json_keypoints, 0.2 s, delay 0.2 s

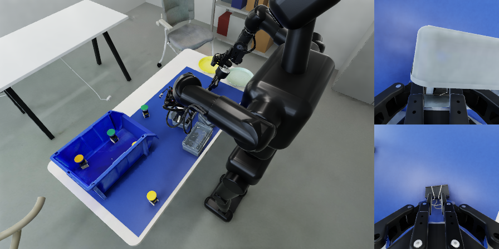R 407 -259 41, 35 23 -91, 37 -92 -10, 20. L 409 50 45, 23 -11 -97, 34 -92 19, 30. Camera -49 608 957, 35 -48 -80, -81 -59 0
{"right": {"points": [365.2, -286.9, 149.7, 399.4, -240.4, 42.6, 414.2, -277.1, 38.8]}, "left": {"points": [381.0, 63.5, 160.8, 417.2, 27.2, 49.5, 400.4, 72.9, 40.2]}}

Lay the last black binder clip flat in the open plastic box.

{"right": {"points": [364.5, -285.6, 162.0, 398.4, -242.5, 54.1, 410.1, -271.6, 50.8]}, "left": {"points": [381.9, 63.6, 161.1, 418.2, 27.3, 49.8, 401.4, 73.2, 40.5]}}
